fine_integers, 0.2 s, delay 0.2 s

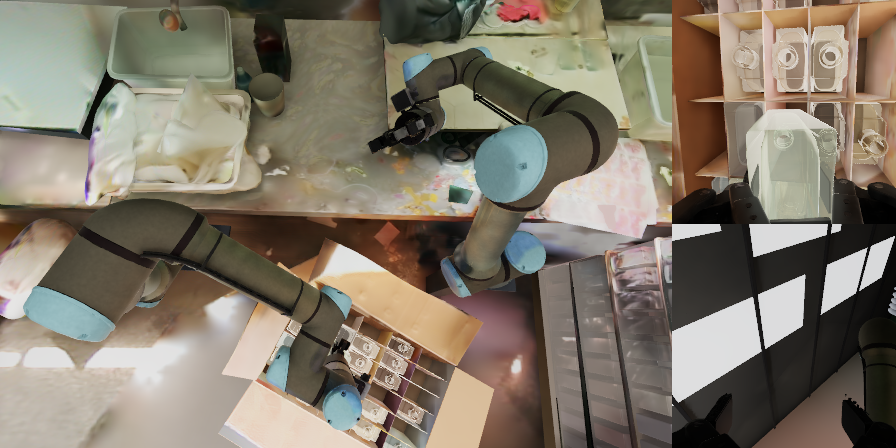R 141 -72 496, -63 47 62, -9 75 -66, 88. L -298 22 74, 22 10 -97, -89 42 -16, 50. Camera -218 11 1063, 30 2 -96, 6 -100 0
14106,-7233,49591,-6632,-6216,3346,8759,-29779,2193,7403,-15722,24380,-497,4952

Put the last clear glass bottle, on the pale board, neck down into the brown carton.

14108,-7227,49571,-6634,-6214,3341,8744,-29812,2216,7133,-15785,24606,99,940
